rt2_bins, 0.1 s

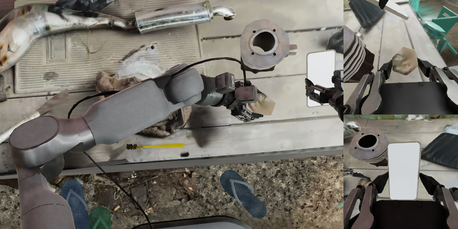R 448 -387 119, 65 1 -76, 1 -100 0, 81. L 412 -235 36, -6 -74 -67, -100 7 0, 64. Camera 163 37 1119, 22 -2 -98, -9 -100 0

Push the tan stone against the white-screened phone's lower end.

0 128 128 128 128 128 128 153 129 127 128 129 128 130 199
